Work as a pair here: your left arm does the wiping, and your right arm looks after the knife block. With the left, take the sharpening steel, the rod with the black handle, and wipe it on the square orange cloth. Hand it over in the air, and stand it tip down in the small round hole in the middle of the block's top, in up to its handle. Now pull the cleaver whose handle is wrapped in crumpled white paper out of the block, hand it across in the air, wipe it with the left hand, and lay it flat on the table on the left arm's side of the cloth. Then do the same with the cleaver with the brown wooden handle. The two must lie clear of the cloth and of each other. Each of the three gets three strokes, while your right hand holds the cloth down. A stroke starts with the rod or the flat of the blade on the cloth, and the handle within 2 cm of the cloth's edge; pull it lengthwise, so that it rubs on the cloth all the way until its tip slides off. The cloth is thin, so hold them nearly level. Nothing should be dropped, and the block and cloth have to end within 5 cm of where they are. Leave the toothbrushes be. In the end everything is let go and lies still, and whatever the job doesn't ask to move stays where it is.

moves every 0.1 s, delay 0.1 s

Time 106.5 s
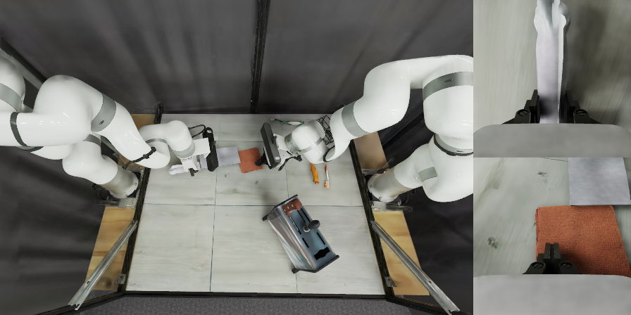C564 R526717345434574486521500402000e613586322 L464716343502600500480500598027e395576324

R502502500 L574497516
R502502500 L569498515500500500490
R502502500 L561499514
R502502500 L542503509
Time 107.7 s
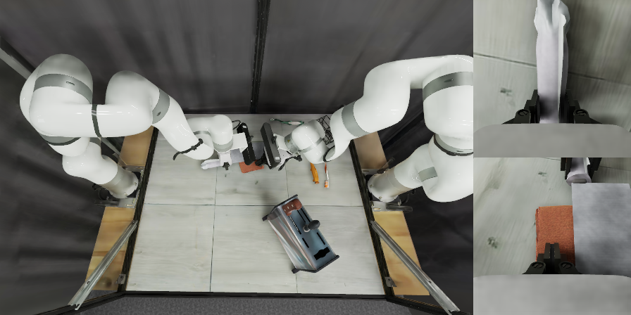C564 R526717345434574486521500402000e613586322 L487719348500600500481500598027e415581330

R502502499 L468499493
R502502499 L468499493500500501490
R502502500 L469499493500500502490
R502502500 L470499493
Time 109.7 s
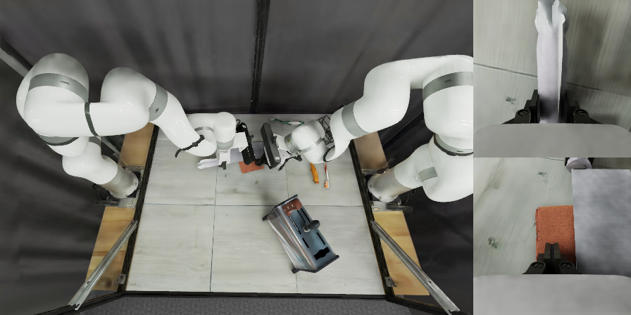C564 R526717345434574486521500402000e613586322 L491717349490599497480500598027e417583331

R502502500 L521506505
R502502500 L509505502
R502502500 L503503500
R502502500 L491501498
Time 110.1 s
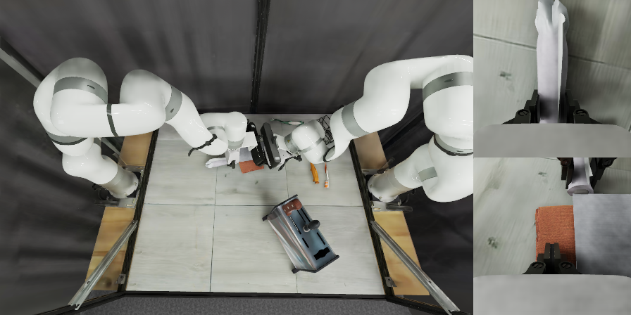C564 R526717345434574486521500402000e613586322 L496719350491600498480500598027e422585332

R502502500 L482501496
R502502500 L474500494
R502502500 L469500493
R502502500 L468500493
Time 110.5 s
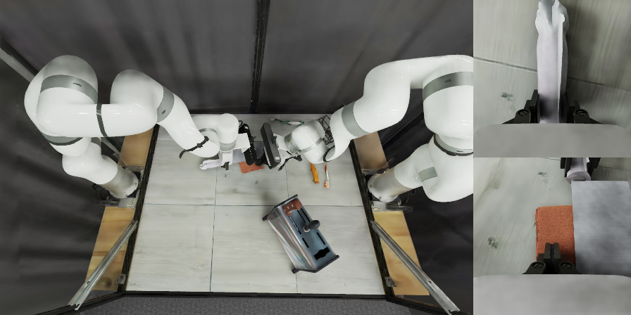C564 R526717345434574486521500402000e613586322 L486719348491600498480500598027e417582331

R502502500 L468499493500500501490
R502502500 L468499493
R502502500 L469499493500500501490
R502502500 L469499493
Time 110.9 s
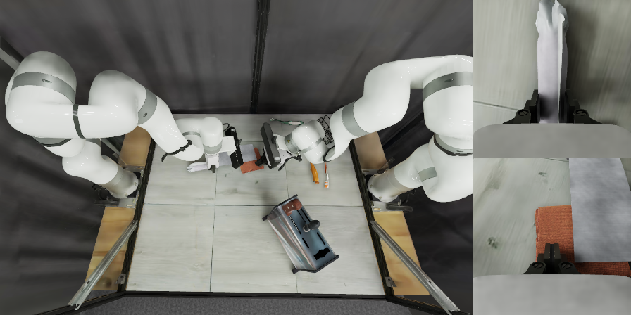C564 R526717345434574486521500402000e613586322 L472719345489599498480500598027e409579328

R502502500 L470499494500500501490
R502502500 L469499494
R502502500 L470499493500500501490
R502502500 L471498493
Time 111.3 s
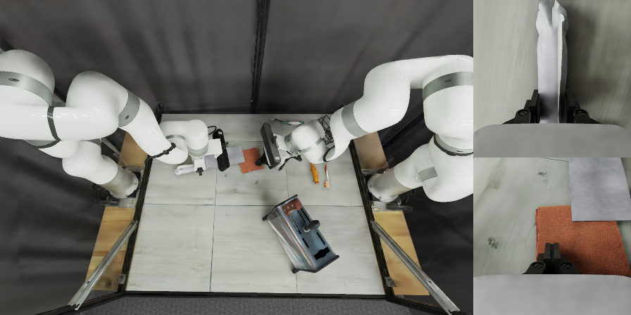C564 R526717345434574486521500402000e613586322 L458719342488599497480500598027e400576326

R502502500 L472497494500500501490
R502502500 L480494496
R502502500 L488490498
R502502500 L497490499
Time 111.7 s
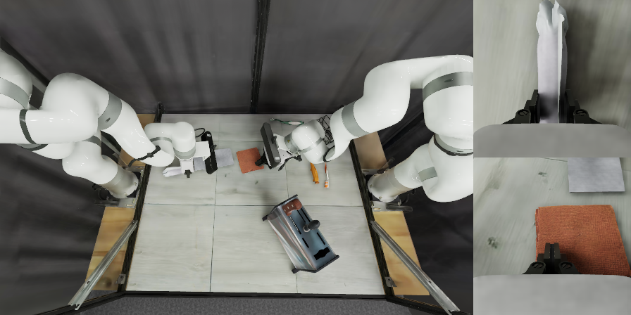C564 R526717345434574486521500402000e613586322 L448717340485599497480500598027e392575323

R502502500 L501491500
R502502500 L503494501
R502502500 L504497501
R502502500 L504499501
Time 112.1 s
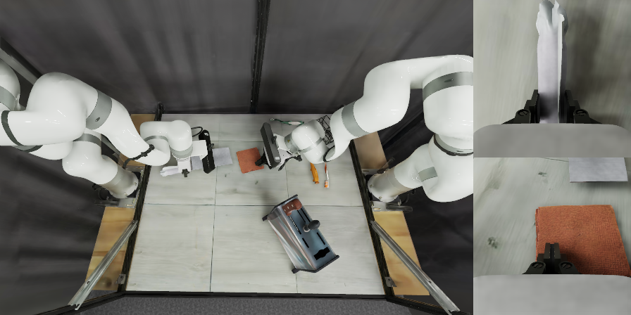C564 R526717345434574486521500402000e613586322 L447716339486599497480500598027e388575322

R502502500 L504498501
R502502500 L503499501
R502502500 L502499500
R502502500
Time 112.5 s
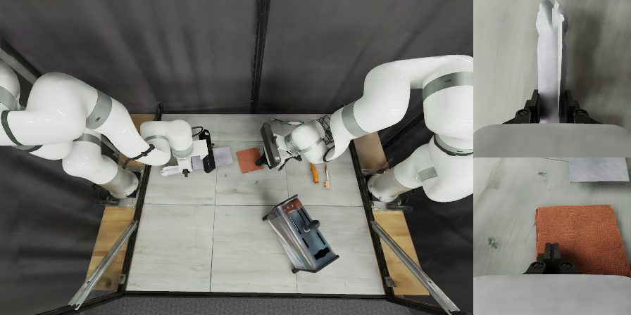C564 R526717345434574486521500402000e613586322 L448715340486599497480500598027e387574322

R502502500
R502497500 L500498495
R502491499 L499497490
R501476497499499500500 L499495480499501501490
R499462496498497501500 L498494472499502501490
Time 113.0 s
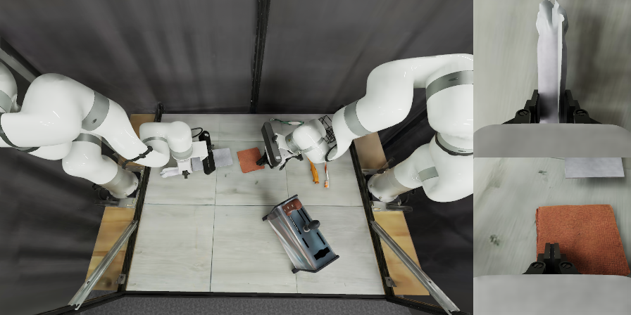C564 R528713345436575485521499402000e618584321 L448714335485599496479501598027e385574321

R500448494496496503540 L498496464
R502441492494495504540 L496498458501503500490
R503436490493493504538 L495502455501504501490
R505435490492493503519 L496505454500503500490
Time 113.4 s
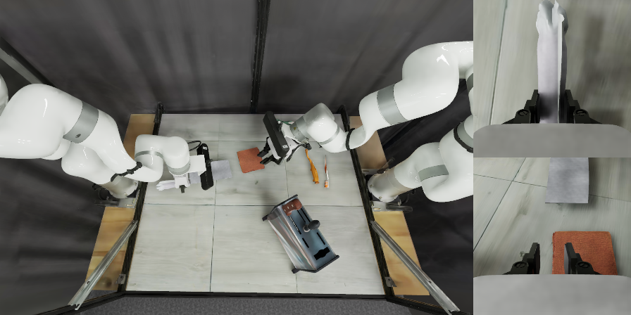C564 R529690341436572472531491405040e635577321 L447713318485599497482500598027e382575319

R506436487496493502507 L496507460500503500490
R507438484501493501500 L495508466500503501490
R510441474505492499500 L497509476
R512444469509491497500 L498509484
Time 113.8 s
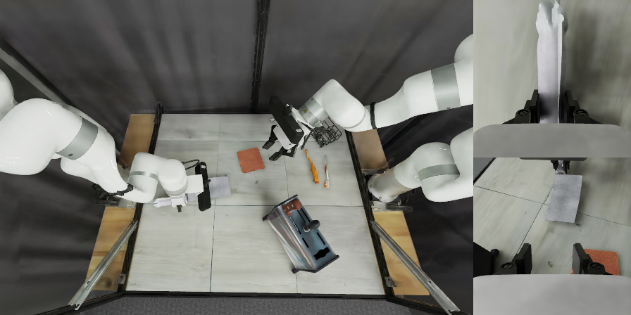C564 R533666333441573466540489409046e655574319 L446716304485599497484500599027e385575318

R513446464512490496500 L498508492
R513446464514491495500 L499507497
R514450463514493495500 L499505500
R513454463514495494500 L499504500
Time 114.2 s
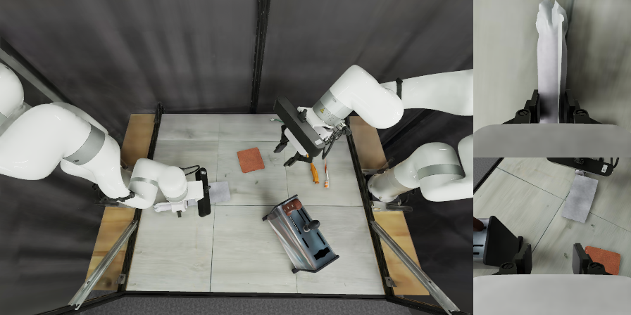C564 R540647318454585474550501413046e671575314 L446719301485599497485500599027e389575318

R515464462514499492500 L499502500
R514469462514502492500
R513478466512502492500
R510482469510503494500
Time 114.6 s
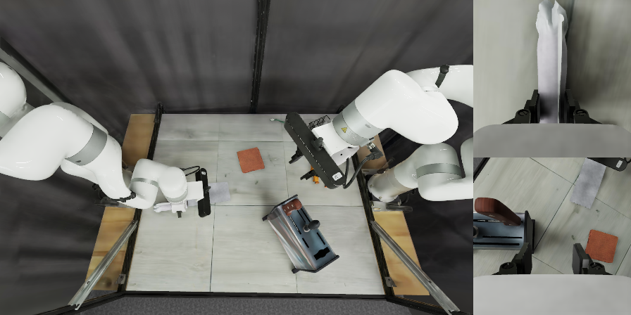C564 R547635304468594493549510413046e675576309 L445719301485599497485500599027e390575318

R507488478507503496500
R504491485505501497500
R502496494
R499497497
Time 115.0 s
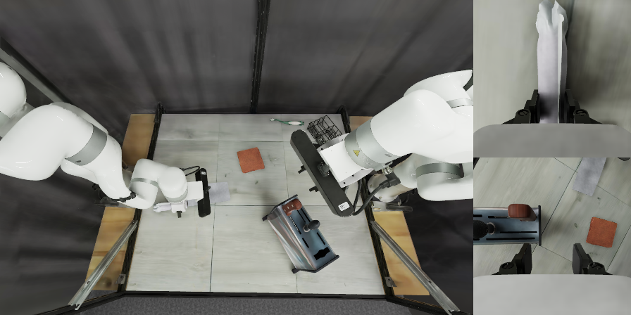C564 R550632297473596501546514413046e674576307 L445719301485599497485500599027e390575318

hold
hold
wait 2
R497500495 L500500500500501500527
R495501489 L500501500500501500527
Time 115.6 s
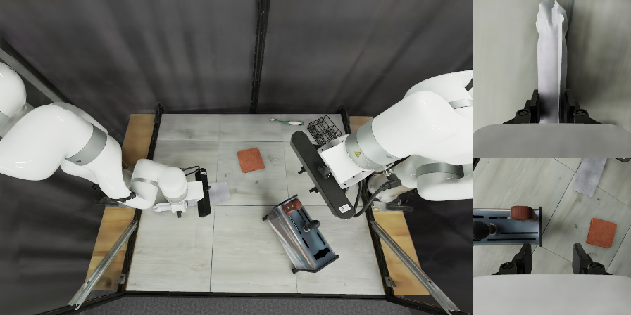C564 R549632297473596502546515412046e672576307 L445719301485599498485500599029e390575318

R490504479 L500501500500500500522
R487506472 L500501500500500500507
R489513476 L500492500
R490519483 L500483500
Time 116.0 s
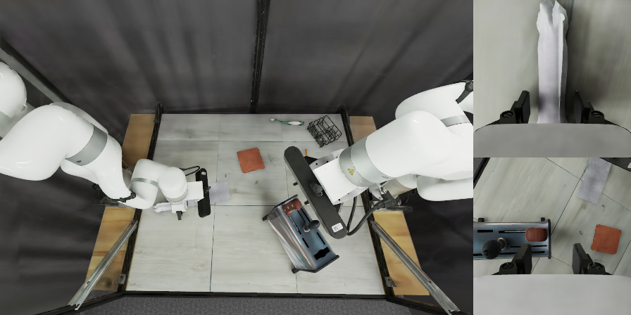C564 R544635288472596502546515412046e668575308 L445719302484599498485500599052e387575318

R494525491 L503469500
R496529495 L503460500
R498524498 L506457499
R499519499 L505458499
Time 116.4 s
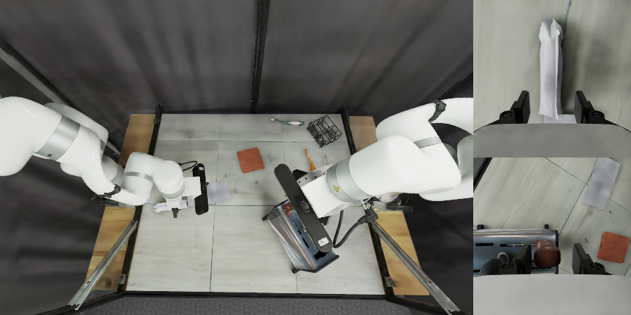C564 R542645285472596501546515413046e664574308 L444704302483599498485500599052e373576318

R499510499500499500460 L505469499
R500505500500499500460 L505479499
R500501500500500500466 L502491500
R501500500500500500472 L503497500
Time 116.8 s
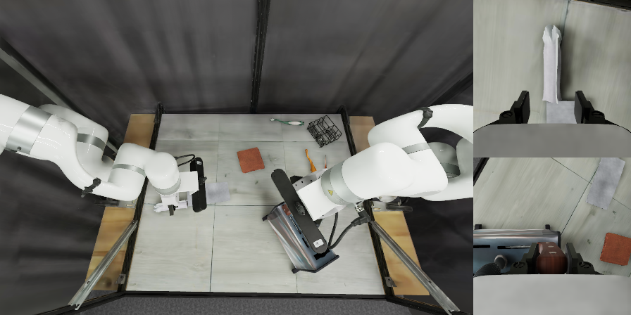C564 R541647285472596501547515413029e663574308 L445694301485599498485500599052e364578318

R501500500500500500472
R500500500500500500472
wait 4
R501498499 L502496502499498501500
R501495499 L504493504497495501500
R500488498 L510485508493489502500
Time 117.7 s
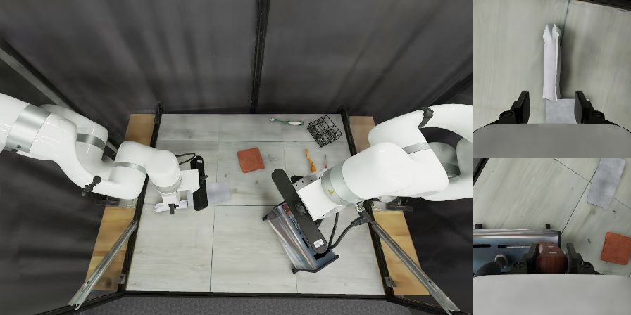C564 R542647285473596501547514413029e663574308 L446693302484599495482502598052e364577318

R500481497 L514479511491485503500
R499471496 L520471515489481503500
R499464496 L522467517488478504500
R498459496 L525465519487477503500
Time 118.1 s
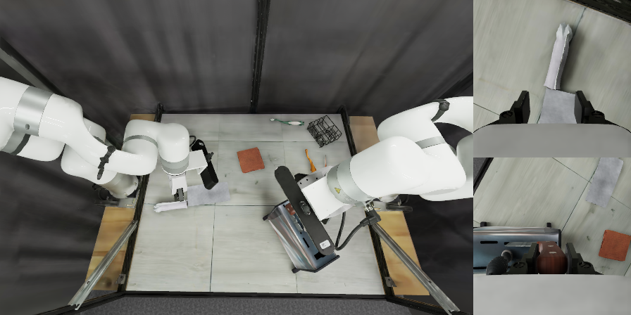C564 R543638284474596502547514413029e664574308 L452682307482595475455515588052e367577318

R498457496 L524466519487478504500
R498455497 L524466520487477504500
R498455497 L524466519487477504500
R498455497 L523466520487477504500
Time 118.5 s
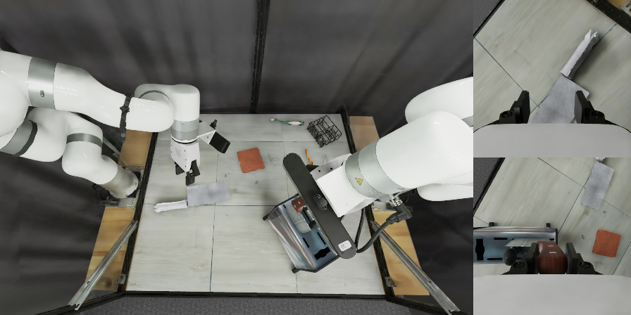C564 R544621283474596502547514413029e663574308 L462667314488586450427526563052e373576320

R498456497 L523466521487478504500
R497456497 L523467520487478504500
R497457497 L523468519487477504500
R494462504499501502490 L522469518487478503500
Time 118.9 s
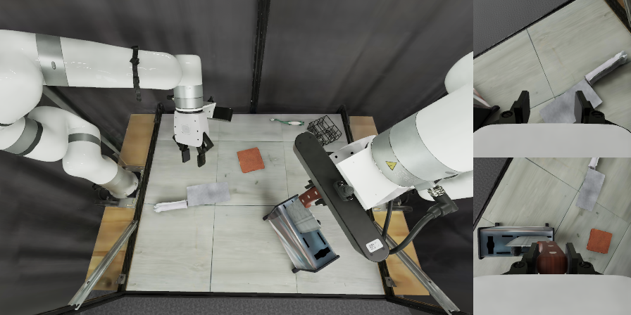C564 R544604282474596502547515413029e658574310 L471653321503573432409530528052e378575322

R491468510 L522471517487479503500
R485479523499503501490 L522473516486478503500
R481487531499505502490 L521475515486478503500
R479495538500507501490 L520475513486479503500
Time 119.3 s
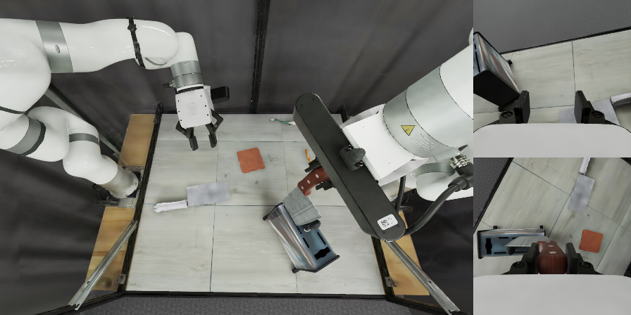C564 R539595290472596502543514411029e652574312 L481640328525558422404527489052e379575323

R478498540500507501490 L520475513486479503500
R480502536499510502490 L520476513487479503500
R484504532499514502490 L520476513487479502500
R491508523499518502490 L519475511486479502500
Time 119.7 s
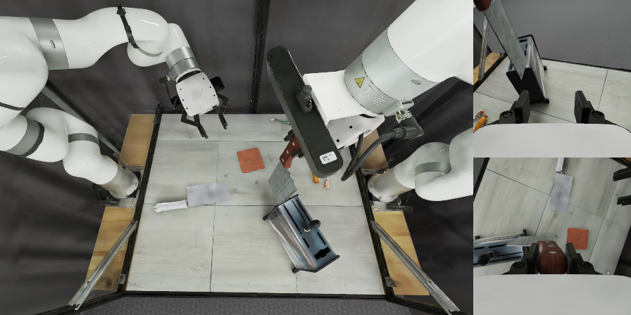C564 R531596305471595506528515405029e648574314 L491629333549542424413516453052e377575322

R493510518499522503490 L519476511486479503500
R497512514500523503490 L519479508487481502500
R498513512500524504490 L519481505489483502500
R499513510499524503490 L519489498492488502500
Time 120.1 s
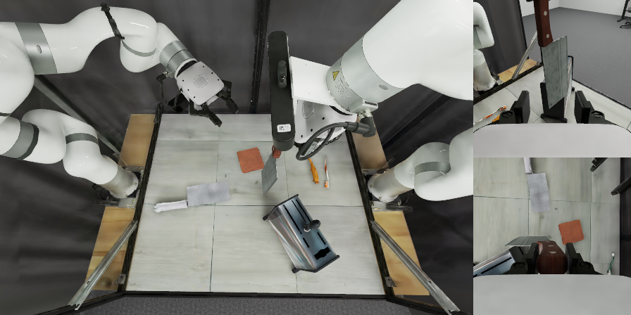C564 R528601312470594516490514401029e647574314 L501619339570530435432500426052e372576319

R499513511499524503490 L520494491494492501500
R497512511500523503490 L521503484497497501500
R498513511499523503490 L522508480
R497512508499520503490 L520509482
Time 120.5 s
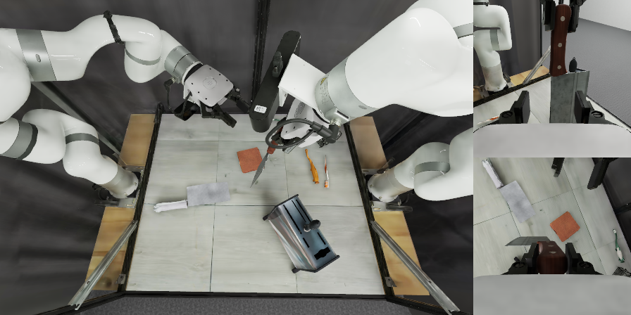C564 R528607317473593526453511412029e647574314 L510619334575527439438495422052e373575319

R498510508500517502490 L516508484
R498507505499511501490 L511505488
R499503503499507501490 L507504491
R499500502500504501490 L504501496
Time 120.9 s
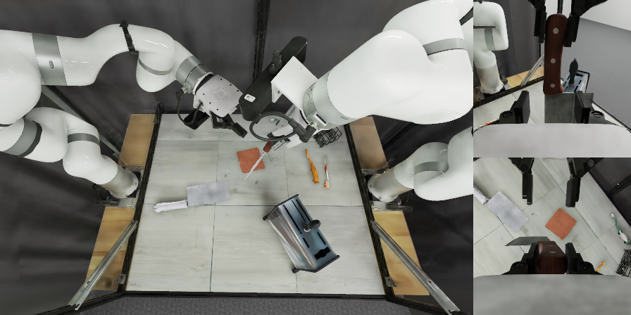C564 R527610320477593530437509423029e645574314 L515621330574528439438495422052e377575320

L501500498
hold
R500498500
R500498500
hold
L503501496
L506502494
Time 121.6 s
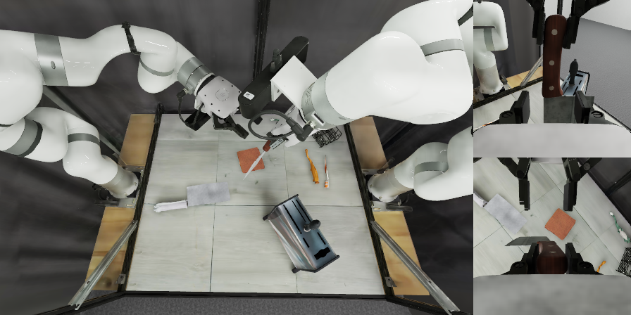C564 R527610320477592530436509423029e645574314 L516621329574528439438495422052e378575321

L513505488500500500500
L518506485
L519508481
L520508482500500501500
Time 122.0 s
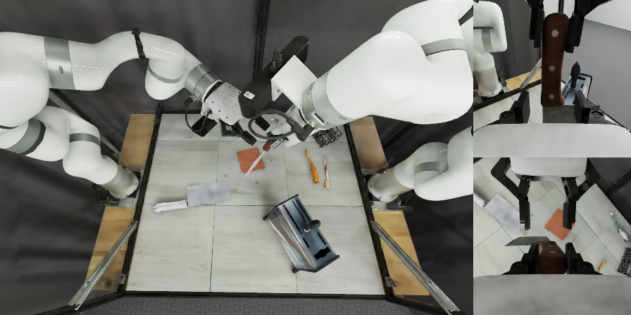C564 R527610320477592530436509423029e645574314 L523623324575527439438495422052e381575321

L515510485
L510511488
L504512495
L500512498
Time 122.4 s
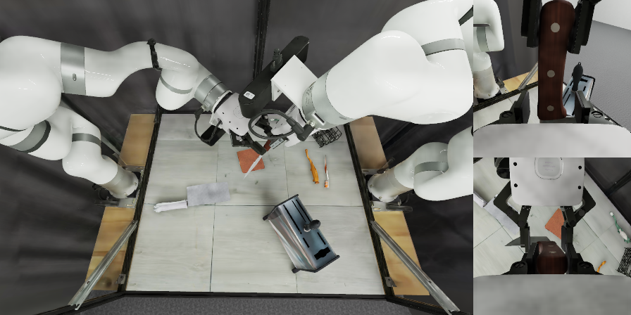C564 R527610320477592530436509423029e645574314 L527627319575528439438495422052e386574322

L499509500
L499509500
L499508500499500501460
L498507500499500501460
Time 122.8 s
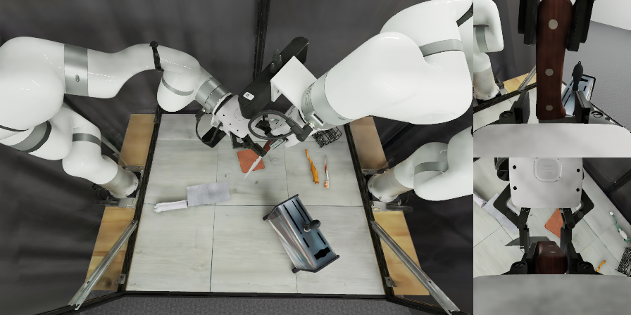C564 R527610320477593530436509423029e645574314 L527628319575527439438495422042e386574322

L498507501500500502460
L498507499500500502466
L499507498500500501466
L499507498500500501466
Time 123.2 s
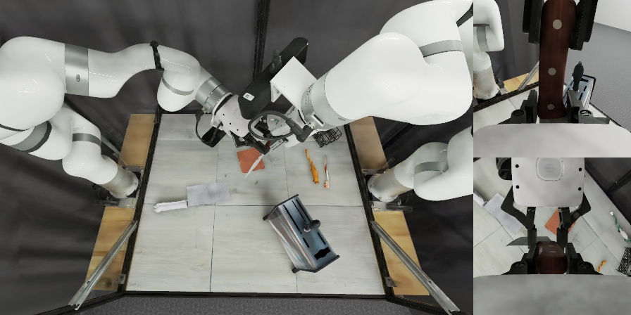C564 R527610320477593530437509423029e645574314 L527628319575527440438495421034e386574322

L498507498
L498507498
L498507498
L498507498
L498507498
L498507498
L498507498
L499507498
L499507498
L498507498
R500499500500500500521 L498507498
R500500500500500500521 L499507498
R500500500500500500517 L499507498
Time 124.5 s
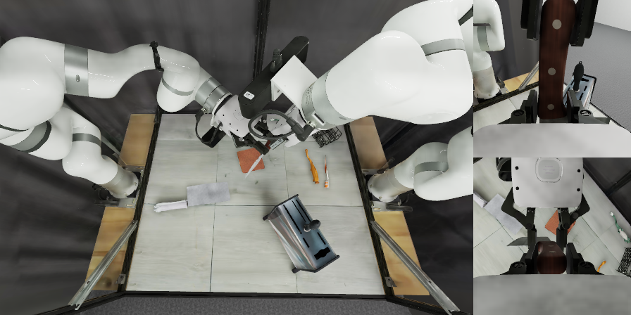C564 R527608320476592530436508423044e645574314 L527630319575528440439494421034e386574322

R500506499500500498505
R500505499
R500503499
hold
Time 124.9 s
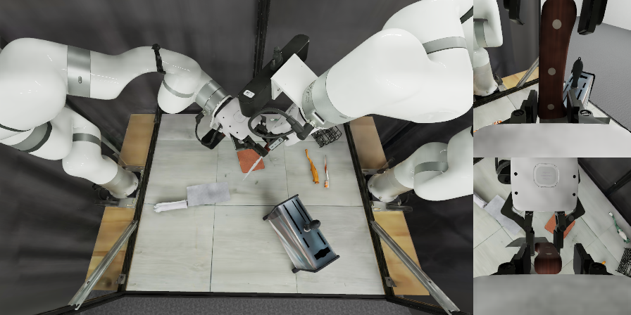C564 R527610320477592530436509424048e645574314 L527630319575528439438494421034e387574323

hold
R501500499
R506499495
R511499491
R518499488499498500500 L498499501
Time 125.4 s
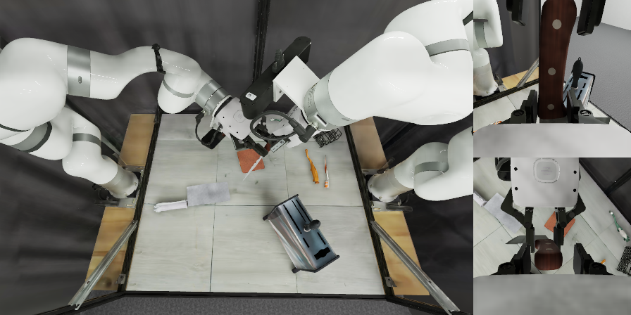C564 R529609318477593530436509424048e647574313 L527630319575528440438494421034e386574323

R522500487498497500500 L497499502
R522503495495495499500 L493501505502503500490
R520507501492492498500 L490502508505505499490
R516510513491490498460 L488504512508508498490
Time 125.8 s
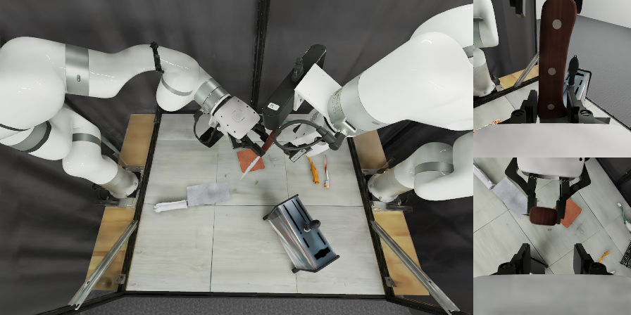C564 R538611314476595520445503417048e656574311 L524631320572530437435498424034e386574323

R513512518489488498460 L485507510511512497490
R512514521488489497463 L485511512514515496490
R512514520488489497482 L484514511516518496490
R510517519490490499500 L485514512517518496490
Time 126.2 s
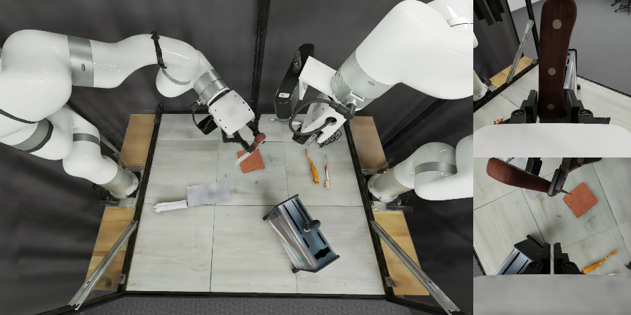C564 R542616320478597497464489407000e661574311 L516635323557541429418517445034e389575324

R508520520491490501500 L485513511517518496490
R506527519493491504500 L485513510516518496490
R504532519495492506500 L485514510516518496490
R505538517496492507500 L484514510517518496490
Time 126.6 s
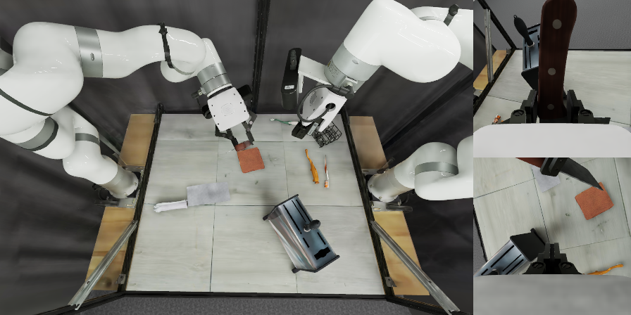C564 R544626327472595483481478404000e665574312 L508642327538557427408533478034e392575326

R503541518496493509500 L484513509517518496490
R505542517496494509500 L484516508517519496490
R505543517496494509500 L484519508517519496490
R504542516496493510500 L483525507516519496490
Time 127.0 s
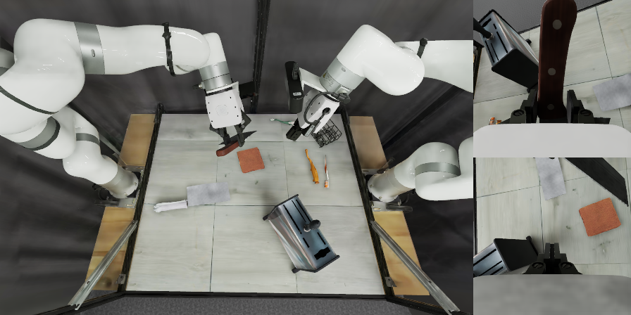C564 R543641334459588475498471404000e668575313 L501650331522574437410540516034e393575327

R504543516496493509500 L483529508516519496490
R504543517497493509500 L481533507516519497490
R504543517496494509500 L480535507516519497490
R503542515497495508500 L480537507517519497490
